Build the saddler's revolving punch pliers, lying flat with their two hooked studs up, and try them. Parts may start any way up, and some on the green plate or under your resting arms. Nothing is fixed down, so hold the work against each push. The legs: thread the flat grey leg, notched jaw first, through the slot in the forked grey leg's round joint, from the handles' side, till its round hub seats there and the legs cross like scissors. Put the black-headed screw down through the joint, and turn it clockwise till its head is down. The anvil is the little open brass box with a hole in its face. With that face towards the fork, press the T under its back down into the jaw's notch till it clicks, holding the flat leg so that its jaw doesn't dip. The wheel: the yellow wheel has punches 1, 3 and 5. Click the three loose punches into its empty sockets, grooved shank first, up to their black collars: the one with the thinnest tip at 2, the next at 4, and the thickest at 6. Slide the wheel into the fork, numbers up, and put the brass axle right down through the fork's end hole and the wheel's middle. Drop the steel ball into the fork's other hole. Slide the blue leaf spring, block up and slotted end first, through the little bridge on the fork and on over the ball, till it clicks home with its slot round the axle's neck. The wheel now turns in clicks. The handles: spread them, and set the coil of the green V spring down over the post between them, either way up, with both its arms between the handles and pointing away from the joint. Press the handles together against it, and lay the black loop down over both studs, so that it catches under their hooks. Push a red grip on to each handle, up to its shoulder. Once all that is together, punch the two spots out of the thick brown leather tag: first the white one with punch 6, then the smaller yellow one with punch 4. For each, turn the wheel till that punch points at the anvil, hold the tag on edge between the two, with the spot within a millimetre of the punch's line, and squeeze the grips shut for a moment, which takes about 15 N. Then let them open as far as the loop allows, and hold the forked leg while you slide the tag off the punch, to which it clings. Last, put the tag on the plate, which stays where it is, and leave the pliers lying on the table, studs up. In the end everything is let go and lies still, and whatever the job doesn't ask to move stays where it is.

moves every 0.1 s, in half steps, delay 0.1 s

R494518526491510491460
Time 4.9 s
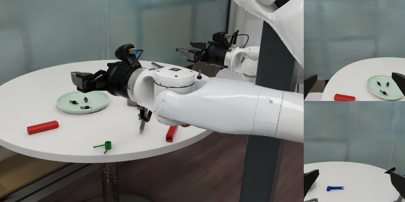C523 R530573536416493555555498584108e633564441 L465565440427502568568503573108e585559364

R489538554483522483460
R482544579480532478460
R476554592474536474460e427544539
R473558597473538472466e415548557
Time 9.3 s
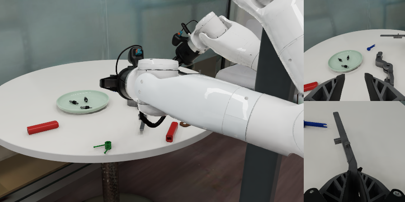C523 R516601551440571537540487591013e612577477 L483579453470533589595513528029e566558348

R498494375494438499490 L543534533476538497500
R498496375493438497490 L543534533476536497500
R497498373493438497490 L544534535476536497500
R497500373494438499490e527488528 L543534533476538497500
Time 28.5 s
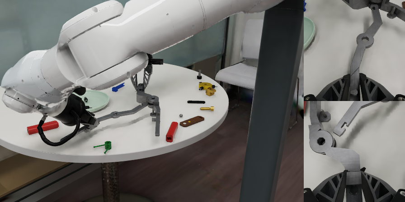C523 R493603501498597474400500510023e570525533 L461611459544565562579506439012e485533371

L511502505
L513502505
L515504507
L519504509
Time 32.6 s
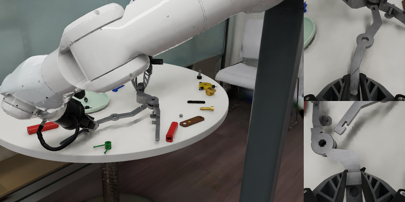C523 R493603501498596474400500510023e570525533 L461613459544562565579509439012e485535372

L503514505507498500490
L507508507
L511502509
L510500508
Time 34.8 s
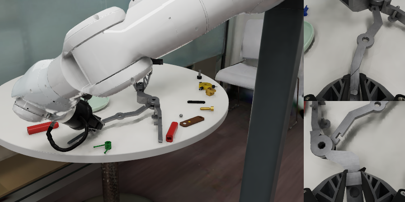C523 R493603501498596474400500509023e570525533 L464614462541561568580511441012e486536371

L486504488502502499490
L485502489
L487502492
L487500492
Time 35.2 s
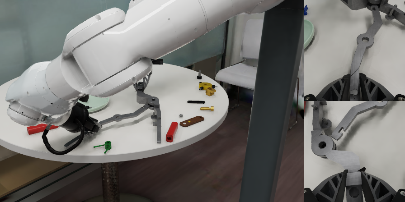C523 R493603501498596474400500510023e570525533 L462615460542560568580511440012e486536372

L489502491500502500490
L489500491
L492500496
L496500501
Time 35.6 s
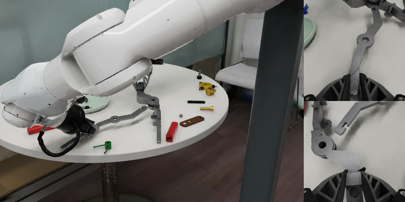C523 R493603501498596474400500510023e570525533 L460615458543560567579511440012e486536372

hold
hold
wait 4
L503504500503498498490
L507508503506498498490
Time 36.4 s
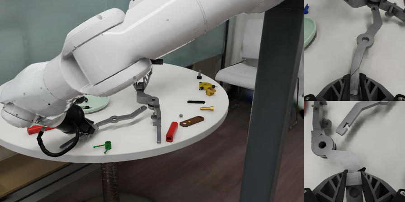C523 R493603501498596474400500510023e570525533 L460615459543559568579512440012e486537373

L509514503506496498490
L509514503506496498490
L513512501
L514508502
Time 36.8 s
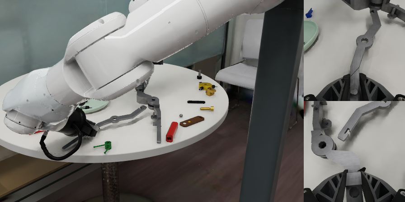C523 R493603501498596474400500510023e570525533 L461616460541556572581514443012e487538372

L514506502
L513506501
L511504502
L513504505
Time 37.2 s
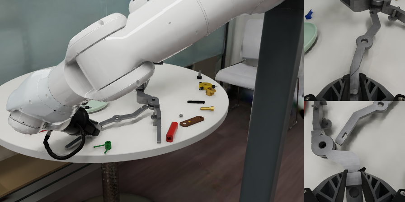C523 R493603501498596474400500510023e570525533 L463616462542556572581514443012e487538372

L516504506
L517502507
L521502510
R498498497 L522500511
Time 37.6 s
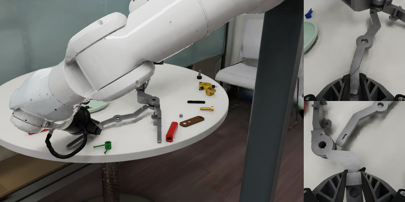C523 R493603502498597474400501510023e570525533 L463616462540557572581514444012e487538371

R495498496 L524500513
R494498495 L526500516
R494498495 L529498517
R493496493 L530498518
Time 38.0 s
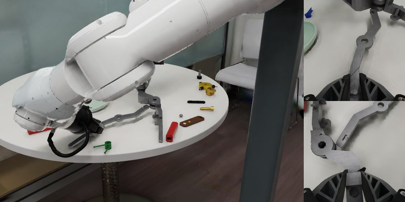C523 R494603502499597475400502510023e570525533 L464616464539557572582514444012e487537370

R491496491 L533498519
R490496492 L534498518500506497490
R491494494 L533498516500506497490
R490494492 L500500500500500500490
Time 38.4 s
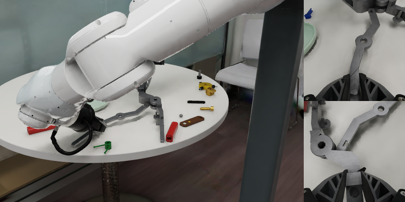C523 R494604502500597475401502510023e570525533 L465616465539558572582513445012e487537370

R489494491 L500500500
R489494491 L504500502
R493494493 L508500504
R493494493 L508500504
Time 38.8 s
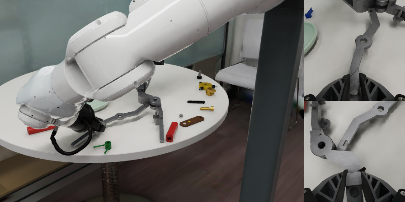C523 R494604502499597475400502510023e570525533 L465616465539558572582514445012e487537370

R493494493 L505502497
R493494493 L500502490
R493496493 L497504485500504497490
R496498498 L496506483
R498500504 L500506490
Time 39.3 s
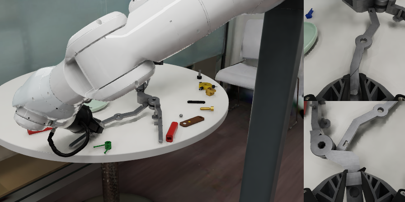C523 R493603500498596473400500509023e570525533 L463616463540557572582513444012e487537371

R499500506 L500506490
R501500504 L498506487499504498490
R502500506 L496506488
R502500506 L496508488
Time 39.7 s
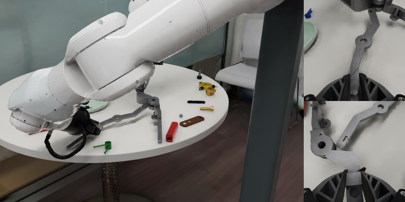C523 R492603500498596473400500509023e570525533 L463616461542556571581513442012e487538372

R501500504 L495508486499502498490
R501500504 L494508485
R502502506 L495508489
R502502506 L499508491
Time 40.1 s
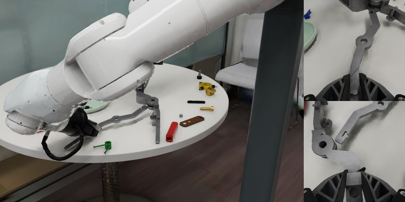C523 R492603500497596473400500509023e570525533 L462616460543555571580513442012e487538373

R503502505 L500508493
R503502505 L500508493
R503502505 L500508493
R503502505 L500508493
R503502505 L500508493
L500508493
L500508493
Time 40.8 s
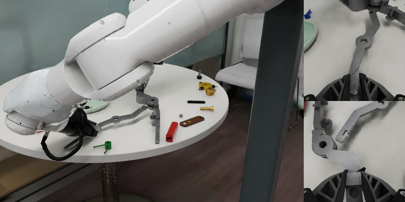C523 R492603501497596474400500509023e570525533 L462616460543555571580513441012e487538373

L500508493
L502504496503504498490
L503502500509508496490
L506502505505506497490
L508502511
L514500512
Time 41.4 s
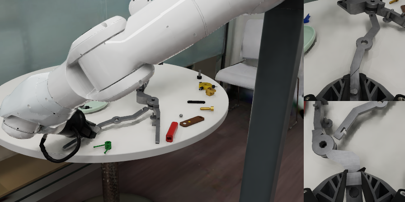C523 R492603501498596474400500509023e570525533 L462616460546552572578514439012e487540376

L519500513
L514500510
R496498498 L514498510
R496498498 L520498515
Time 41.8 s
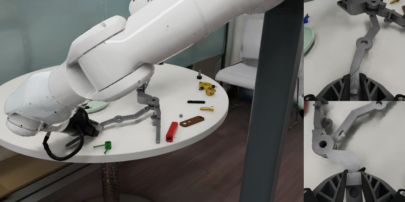C523 R493603501498597474400501510023e570525533 L463616462546553571578513439012e487539375

R495498496 L519498513
R495498493 L522496514
R495496493 L525494519
R494496492 L500500500500500500490
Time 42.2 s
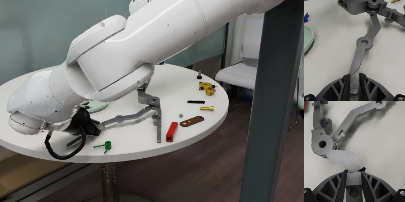C523 R494603502499597475401502510023e570525533 L464616463545554571579513440012e487539374

R491496491 L500500500
R493496490 L502500503
R495496493 L506500505
R495496493 L506498505
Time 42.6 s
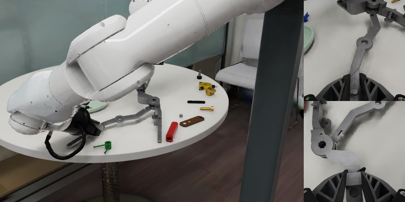C523 R493603502499597475400501510023e570525533 L464616462545554571579513440012e487539374

R495496493 L500500500
R495496493 L494500495
R495496493 L495500496
R498498497 L494502495
L493502493
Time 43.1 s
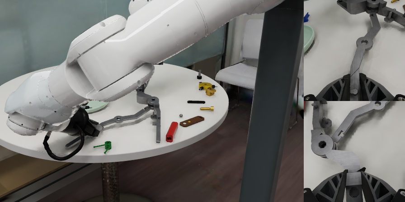C523 R492603501498597474400500510023e570525533 L463616462545553571579514440012e487539375

L491502491502500499490
L490502490
L490504490
L491504491
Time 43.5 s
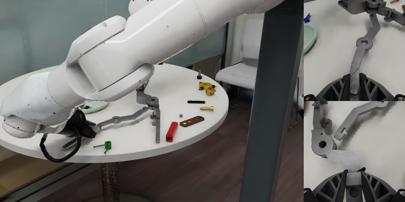C523 R492603501498597474400500510023e570525533 L461616460546552572579514440012e487540376

L495504493
L498504497
L500504497
L500504497
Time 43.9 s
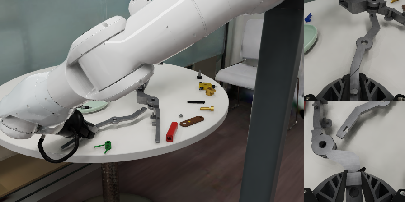C523 R492603501498597474400500510023e570525533 L461616460546552572579514440012e487540377

L500504497
L500504497
L500504497
L500504497
L503502500502500496490
L506502505506500491490
L512502511504500492490
L518502515
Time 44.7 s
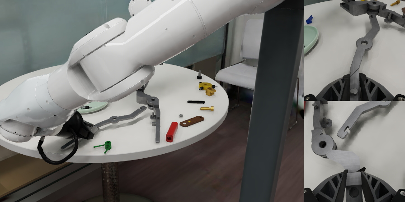C523 R492603501498596474400500510023e570525533 L460616460547549574580513441012e487541378

L523500516
L521498512
L515498507
L518496512
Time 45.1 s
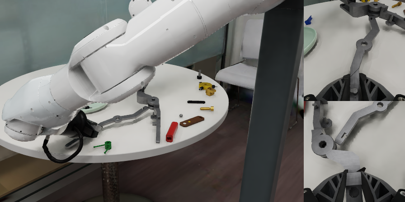C523 R493603501498597474400501510023e570525533 L463616462547549573580512441012e487541377

L521494517
R498498497 L527494521
R497498495 L529492524
R494498492 L527492521
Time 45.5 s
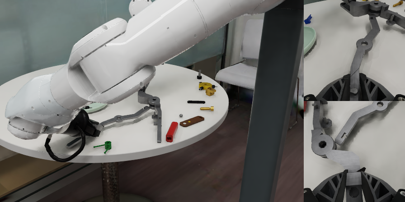C523 R494603502499597475401502510023e570525533 L464616463546551573580512442012e487540376

R493496490 L528492522503504498490
R490496490 L531490527503504498490
R490496490 L535490529503506498490
R489496488 L500500500500500500490
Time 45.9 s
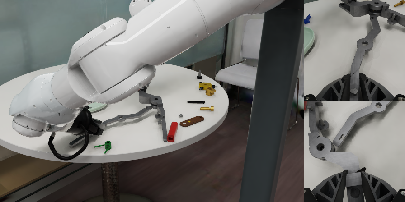C523 R494604503500597475401502510025e570525533 L466616465545551573580512442012e487540375

R489494488 L500500500
R490494490 L505498504
R494496492 L507498507
R494496492 L507498507
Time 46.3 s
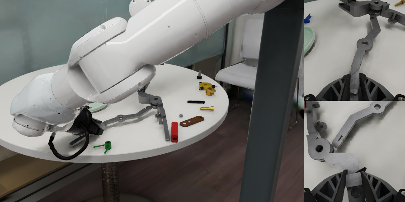C523 R493603502499597475400501510025e570525533 L465616464545552573581512442012e487540375

R494496492 L507498507
R494496492 L503498500
R494496492 L497500495503504498490
R494496492 L494500492
R497498495 L491500491
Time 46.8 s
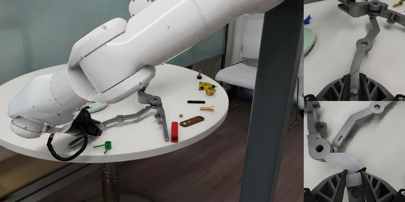C523 R493603501498597474400501510024e570525533 L464616463546550573580512441012e487540376

L494500495
L493500493502502499490
L491500491
L491502491
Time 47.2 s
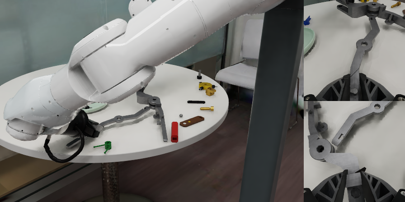C523 R492603501498596474400500510024e570525533 L463616462547549573579512440012e487541378

L490502490500502500490
L489502488
L489502491502502499490
L495500493
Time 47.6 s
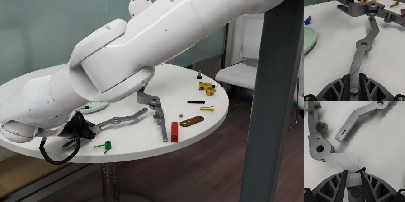C523 R492603501498596474400500510024e570525533 L461616460549548573578513439012e487541379

L499502498
hold
hold
R496510505493502500490 L502496503497500500490
R492518510484504499490 L506490508496500498490
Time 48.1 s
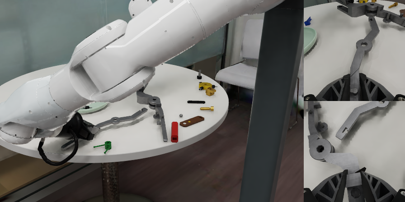C523 R492603501498596472400500509024e570526533 L461616460549548573579512440012e487541380

R490528517481508497490 L505488507492500496490
R488528518481508497490 L499486506491500497490
R490530517482508498490 L493490505489498498490
R491528516483508497490 L493496505487498499490
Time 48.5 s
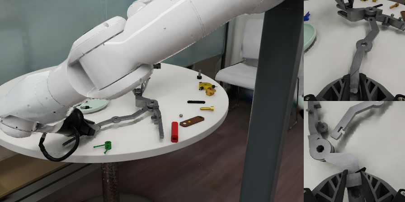C523 R490608504498591459401503513024e568529531 L461616461549553569580504440012e486540380

R495522511489506498490e485500489 L495500503489498498490
R496516508494504499490e488494494 L496502505491498497490
R499510508 L499504506493500497490
R498506504 L499504506
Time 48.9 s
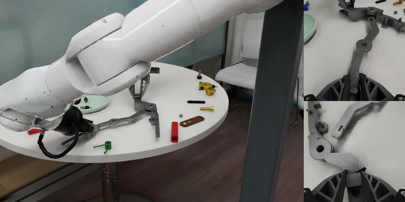C523 R490612505498589454401506515024e566530529 L460617460549557566581498441012e486539381

L499500506
L499496506
R498502501498500501514 L501496504
R498502501498500501513 L501496504
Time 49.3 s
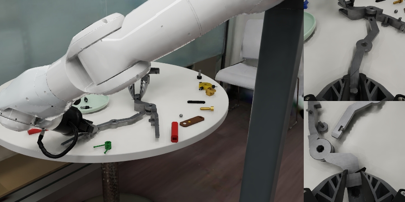C523 R490612505498589454401505515025e566530529 L460617461549557565581498441012e485539382

R498502501500500500511 L501496504
L500496503
L500496503
L501496504
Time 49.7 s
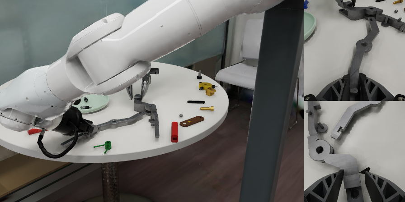C523 R490613505498590456401505514036e565529528 L460617461549557565581498441012e485539382

L501496504
R502508503516490501500 L501496504
R502514506529478504500 L501496504
R500510500529476507500 L501496504
R500508500525480504500 L500498503
R501504502514488502500e494482502
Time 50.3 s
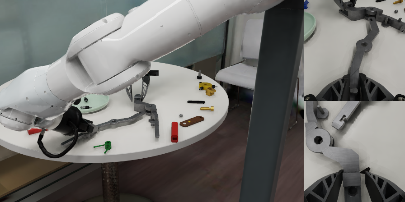C523 R490615507500596472400501501036e564527528 L460617461549557565581498441012e485539382

R499500498504496502500e494486502 Le495490496
R500498503503500500464 Le495490496
R500500500500500500464
R499498498500500500478
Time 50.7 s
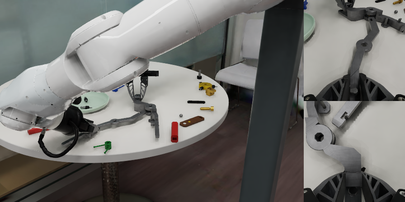C523 R490615506500597474400500500022e564525529 L461617461550557565580498440012e485538383

R499498498500500500479
R499500498500500500479
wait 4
L505498504498498501490
L509498509498496504490
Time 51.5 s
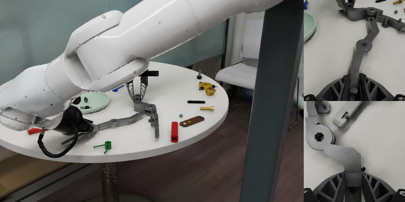C523 R490615506500596474400500500022e564525529 L460617462549557566581498442012e485538382

L509498503
L508500497
L505504497
L504504499
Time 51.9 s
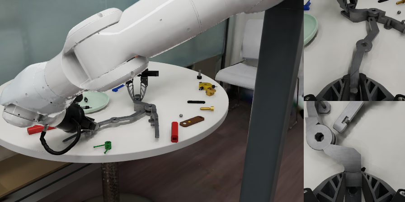C523 R490615506500596474400500500022e564525529 L461616462547558566582500442012e485537379

L504504499
L503504498
L504504499
L504504499
L504504499
L504504499
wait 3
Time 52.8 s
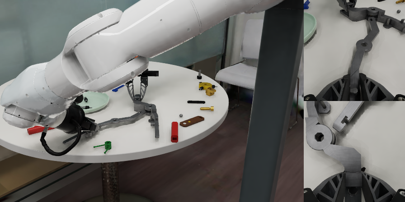C523 R490615506500596474400500500022e564525529 L461617462547558566581499442012e485537379

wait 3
L502500503
L505500507
L509500509
L509500509
L509500509
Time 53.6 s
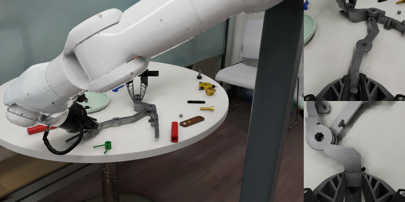C523 R490615506500596474400500500022e564525529 L463617464547558566581499442012e485537379

L509500509
L509498506
L509498506
L507500507
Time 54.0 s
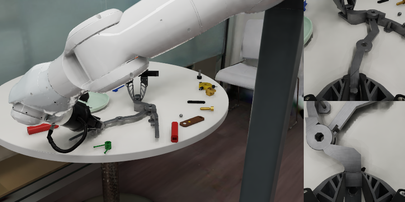C523 R490615506500596474400500500022e564525529 L465617466547558566581499442012e485537379

L507500507
L509500509
L510500510
L510500510
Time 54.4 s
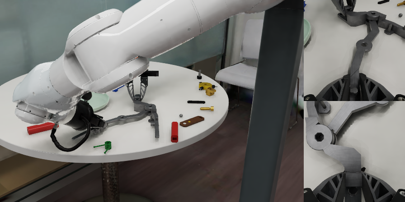C523 R490615506500596474400500500022e564525529 L466617468547558566582499442012e485537379

L510500510
L505500507
L506500505
L509500509
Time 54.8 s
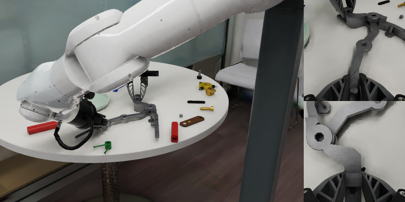C523 R490615506500596474400500500022e564525529 L468617469547558566582499442012e485537379

L510500510
L510500510
L510500510
L510500510
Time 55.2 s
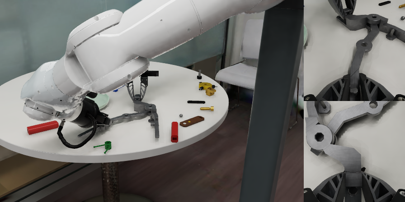C523 R490615506500596474400500500022e564525529 L470617471547558566582499442012e485538379

L508500511
L509500513
L506500508
L507498507
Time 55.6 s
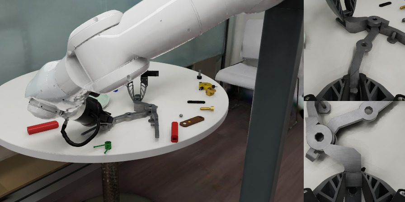C523 R490615506500596474400500500022e564525529 L471617473547558566581499442012e485538380

L507498510
L508500511
L508500511
L506498508
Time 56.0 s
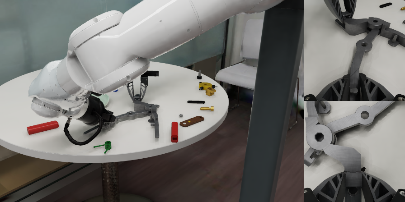C523 R490615506500596474400500500022e564525529 L473617475547558566582499442012e485538380

L508498504502498499490
L511500505502494499490
L514500502500492500490
L511498502500492500490
